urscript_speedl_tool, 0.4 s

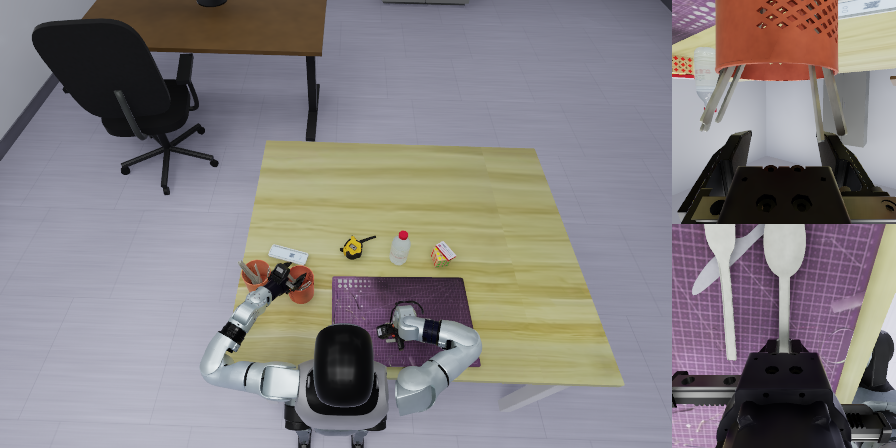R 207 1154 375, 1 100 -3, 11 -3 -99, 9. L -107 1024 542, 56 32 76, -80 0 59, 55. Camera 1184, 1 82 57, 100 -1 0

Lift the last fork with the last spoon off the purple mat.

speedl(in_tool([0.060, -0.065, 0.004, -0.01, 0.00, 0.14]), a=5) # right
rq_move(255) # right
speedl(in_tool([0.000, 0.000, 0.000, 0.00, 0.00, 0.00]), a=5) # left
rq_move(76) # left
